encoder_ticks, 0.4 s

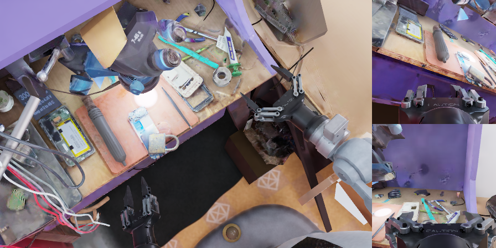R joints -96 75 34 128 13 -12 -4, 427 -209 105, 96 15 -23, 16 -99 1, 101. L joints 94 -60 -22 -119 -51 10 -8, 390 163 -14, 85 -32 -43, -9 -88 46, 48. Camera 226 121 1025, 21 -14 -97, -55 -83 0
952,2903,2430,3509,2192,1907,2003,101,3123,1368,1798,690,1466,2159,1961,48

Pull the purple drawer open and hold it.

952,2903,2430,3509,2192,1907,2003,101,3044,1325,1816,818,1344,2207,2031,23
